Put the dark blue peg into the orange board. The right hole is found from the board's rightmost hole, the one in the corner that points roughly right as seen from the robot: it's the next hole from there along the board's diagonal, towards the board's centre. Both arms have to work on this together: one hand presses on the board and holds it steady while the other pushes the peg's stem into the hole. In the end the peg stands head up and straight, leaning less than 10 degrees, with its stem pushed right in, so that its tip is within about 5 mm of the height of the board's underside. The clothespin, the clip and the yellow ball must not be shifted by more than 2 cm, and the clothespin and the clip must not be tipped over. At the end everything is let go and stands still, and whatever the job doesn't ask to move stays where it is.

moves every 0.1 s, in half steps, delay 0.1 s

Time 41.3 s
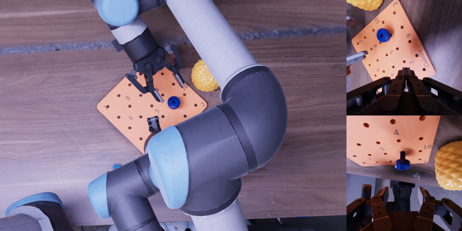C579 R499789315552551432580500560052 L489793291487593535524537410001

R494488501 L502494500
R494490501 L502496502
R496492501 L502496502
R496494501
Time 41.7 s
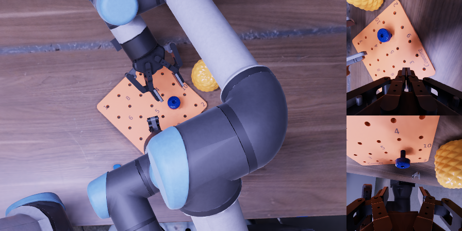C579 R498788316552552432580500560052 L489793290487593535524537410001

R498496500
hold
hold
hold
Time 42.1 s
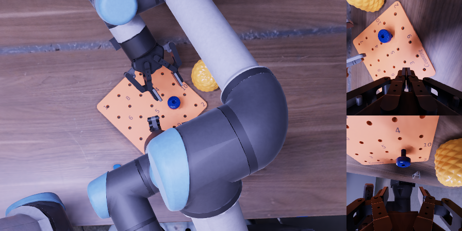C579 R498788316551552432580500560052 L490792291487593535524537410001

hold
hold
hold
hold
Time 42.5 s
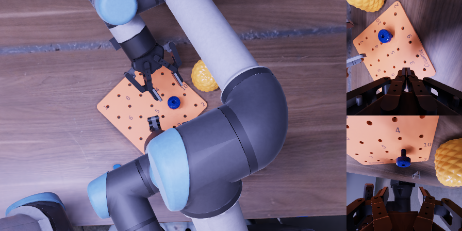C579 R498788316551553432580500560052 L490792291487593535524537410001

hold
hold
hold
hold
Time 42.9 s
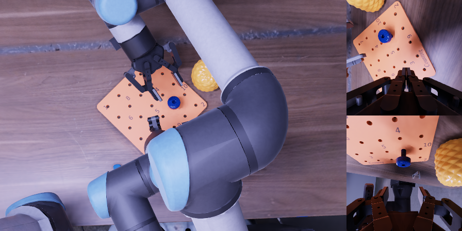C579 R498788316551553432580500560052 L490792291487593535524537410001

hold
hold
hold
hold
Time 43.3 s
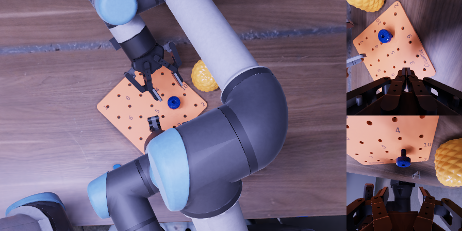C579 R498788316551553432580500560052 L490792291487593535524537410001

done
